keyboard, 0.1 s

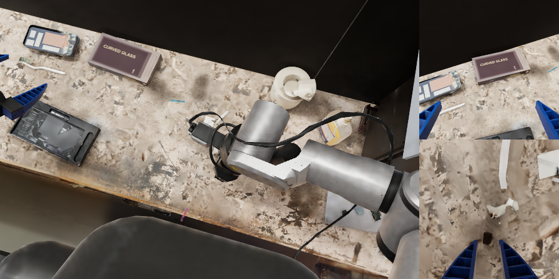R 42 876 171, -16 98 10, 50 0 86, 23. L -372 673 304, 50 58 64, 80 -2 -60, 102. Camera 905, 0 97 25, 100 0 0

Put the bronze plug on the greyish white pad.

R> f2
